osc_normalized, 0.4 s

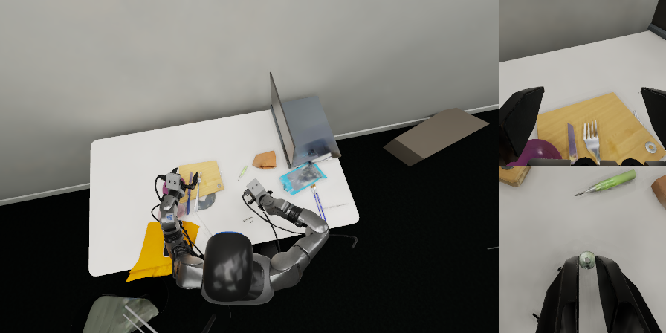R 302 -52 54, 50 43 -75, 64 -77 0, 13. L 362 215 167, 92 -23 -32, -23 -97 3, 82. Camera 67 -46 1056, 33 1 -94, -1 -100 -1

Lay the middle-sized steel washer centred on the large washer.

[0.092, 0.473, -0.020, 0.027, -0.045, 0.397, 0.78, 0.000, 0.000, 0.000, 0.000, 0.000, 0.000, -1.00]
